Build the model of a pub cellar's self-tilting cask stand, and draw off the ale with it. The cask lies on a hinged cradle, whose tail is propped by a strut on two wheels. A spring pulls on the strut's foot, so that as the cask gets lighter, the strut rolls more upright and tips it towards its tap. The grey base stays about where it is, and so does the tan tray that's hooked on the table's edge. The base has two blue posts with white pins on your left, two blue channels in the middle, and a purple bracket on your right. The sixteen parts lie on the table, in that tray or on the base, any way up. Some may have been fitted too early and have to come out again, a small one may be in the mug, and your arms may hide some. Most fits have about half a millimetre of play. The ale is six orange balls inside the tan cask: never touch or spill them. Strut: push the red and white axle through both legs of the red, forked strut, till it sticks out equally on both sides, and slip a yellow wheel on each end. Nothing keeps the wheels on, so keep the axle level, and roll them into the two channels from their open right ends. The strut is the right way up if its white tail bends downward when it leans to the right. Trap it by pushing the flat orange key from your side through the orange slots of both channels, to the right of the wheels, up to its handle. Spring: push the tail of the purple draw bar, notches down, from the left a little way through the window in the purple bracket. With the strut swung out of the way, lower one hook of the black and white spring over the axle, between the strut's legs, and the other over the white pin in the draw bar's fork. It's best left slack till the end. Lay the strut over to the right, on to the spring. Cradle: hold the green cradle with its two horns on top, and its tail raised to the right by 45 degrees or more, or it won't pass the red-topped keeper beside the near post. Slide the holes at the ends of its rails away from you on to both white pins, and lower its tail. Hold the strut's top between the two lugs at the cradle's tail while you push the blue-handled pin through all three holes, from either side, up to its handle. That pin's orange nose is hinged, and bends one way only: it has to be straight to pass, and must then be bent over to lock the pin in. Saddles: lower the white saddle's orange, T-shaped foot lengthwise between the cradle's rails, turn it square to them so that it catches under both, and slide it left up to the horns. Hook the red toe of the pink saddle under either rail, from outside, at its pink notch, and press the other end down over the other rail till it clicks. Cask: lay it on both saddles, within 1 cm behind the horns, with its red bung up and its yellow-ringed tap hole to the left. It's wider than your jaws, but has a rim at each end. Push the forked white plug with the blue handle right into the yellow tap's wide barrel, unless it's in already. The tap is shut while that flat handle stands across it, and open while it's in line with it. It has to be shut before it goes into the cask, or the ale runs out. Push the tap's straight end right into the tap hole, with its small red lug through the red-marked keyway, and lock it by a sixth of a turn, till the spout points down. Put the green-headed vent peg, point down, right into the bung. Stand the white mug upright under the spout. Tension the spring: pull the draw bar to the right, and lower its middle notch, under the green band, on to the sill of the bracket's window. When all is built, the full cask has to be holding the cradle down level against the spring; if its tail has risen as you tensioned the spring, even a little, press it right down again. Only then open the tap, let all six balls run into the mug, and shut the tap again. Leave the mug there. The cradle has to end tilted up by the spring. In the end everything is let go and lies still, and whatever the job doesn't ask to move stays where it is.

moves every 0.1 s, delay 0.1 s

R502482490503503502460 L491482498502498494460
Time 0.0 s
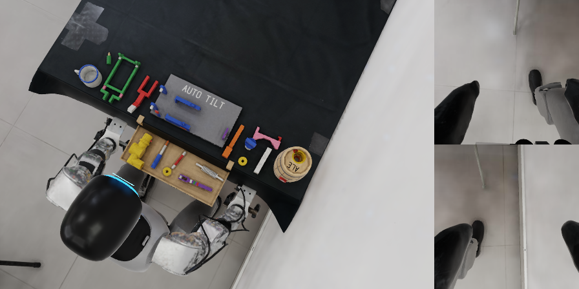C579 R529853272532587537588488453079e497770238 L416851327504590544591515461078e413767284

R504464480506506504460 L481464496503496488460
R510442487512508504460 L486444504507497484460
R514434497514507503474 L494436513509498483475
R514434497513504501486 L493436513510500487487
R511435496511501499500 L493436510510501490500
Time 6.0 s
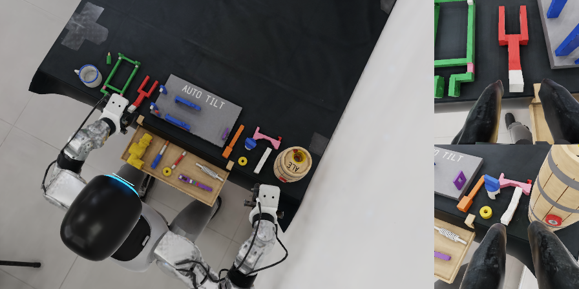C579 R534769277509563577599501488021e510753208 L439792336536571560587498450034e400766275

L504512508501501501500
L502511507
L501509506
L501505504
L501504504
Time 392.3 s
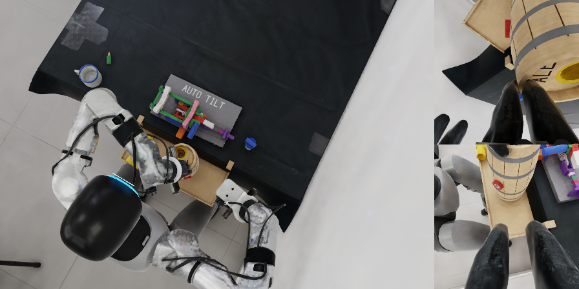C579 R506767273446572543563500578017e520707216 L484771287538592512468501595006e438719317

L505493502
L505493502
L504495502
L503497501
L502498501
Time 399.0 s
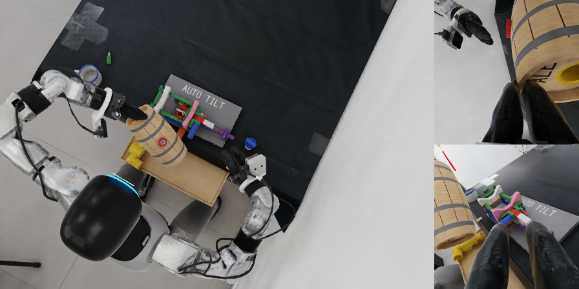C579 R510764300447523582582536544017e512762226 L458747318584549477461584537006e390711303

L498497521486491485496
L498498521487491485496
L499499521488491485496
L500499521489491485496
L502500523489491484496
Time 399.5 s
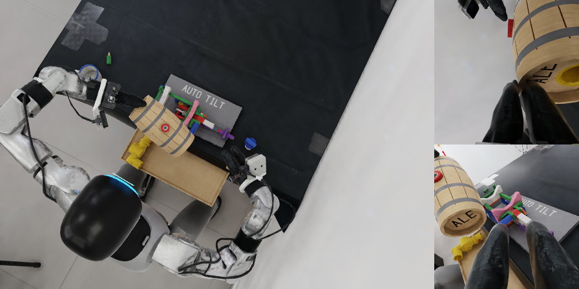C579 R510764300447523582582536544017e512762226 L458748326594528481475595517006e392716306

L503502523489491484496
L505505525490490484496
L505506524491490485496
L504504519493492487496e508522506
L504502515494494489496e507519504
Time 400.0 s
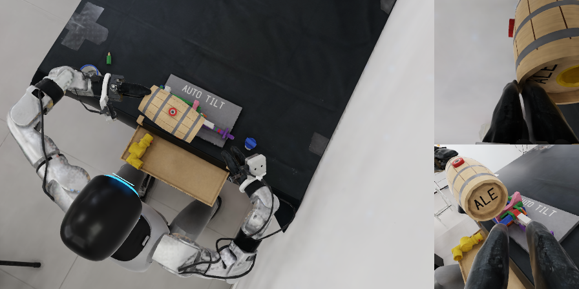C579 R510764300447523582582536544017e512762226 L461752335599508491492600502006e396724310

L505500512496496491496
L506499510498497492496
L504501508498497493496
L503499507498497494496
L502499506498497495496
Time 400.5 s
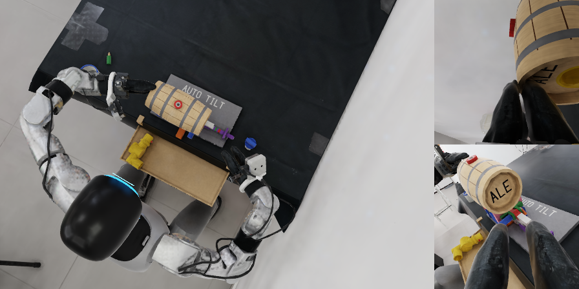C579 R510764300447523582582536544017e512762226 L463755339600500495500600499006e399730312

L501499505498498495496
L502499504497498494496
L502499504497498495496
L501499504498498495496
L500497503498499496496
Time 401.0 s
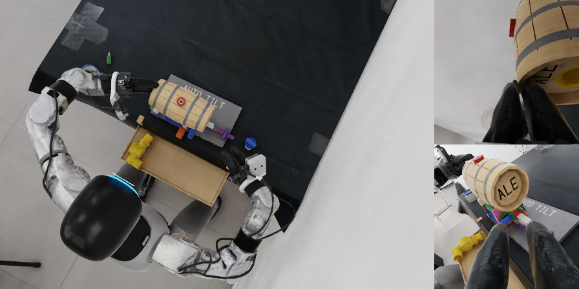C579 R510764300447523582582536544017e512762226 L465756340600497497502600497006e401732312

L499497501498499496496
L499497500499500497496
L499495500499500497496
L499496500499500497496
L499495500499500497496
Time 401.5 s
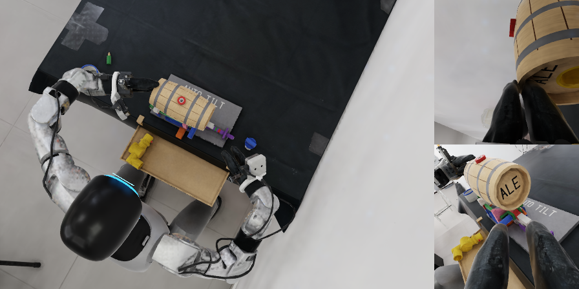C579 R510764300447523582582536544017e512762226 L464756341600497497503600497006e402733313

L499495501
L500497501
L500498501
L500498501
hold
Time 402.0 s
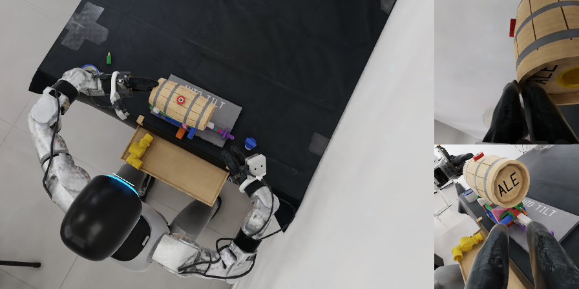C579 R510764300447523582582536544017e512762226 L464755341600494498506600496006e402733313

hold
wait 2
L500505500498500499496
L499509501496500497496
L499512501495500497496
L498511500
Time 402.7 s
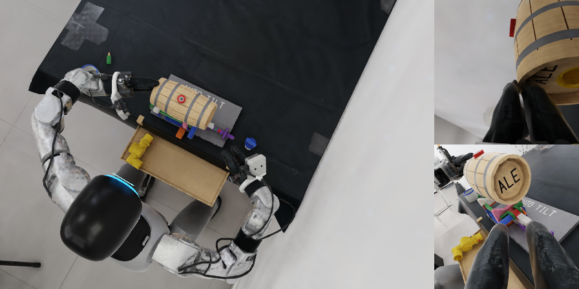C579 R510764300447523582582536544017e512762226 L465757341599490498510599493006e404735313

L497509500
L498509499498500500496
L498511499
L498510499497500500496
L498510499497500500496
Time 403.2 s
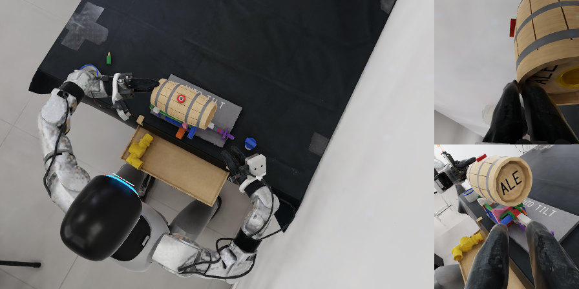C579 R510764300447523582582536544017e512762226 L464759342599487499512599490006e406737313

L498510499497500500496
L498509498
L498507498
L499505498
L499505498
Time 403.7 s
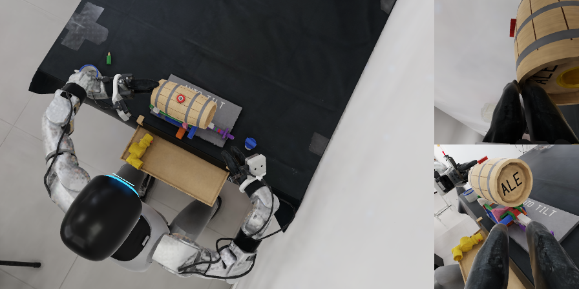C579 R510764300447523582582536544017e512762226 L464760342599486500514598488006e408739313

L499505498
L499505497
L499504498
L500502499
hold
hold
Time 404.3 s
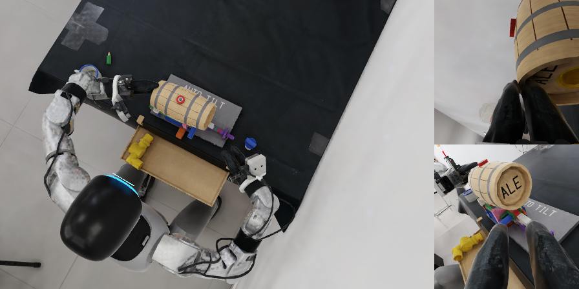C579 R510764300447523582582536544017e512762226 L464761342599487499513598488006e408739313

hold
L500503500
L500505500
L499505500
L499504501
L500504500
L500505500
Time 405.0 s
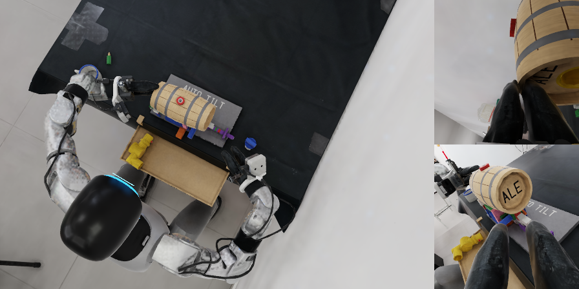C579 R510764300447523582582536544017e512762226 L464764341599488499512598487006e409740313

hold
hold
hold
hold
hold
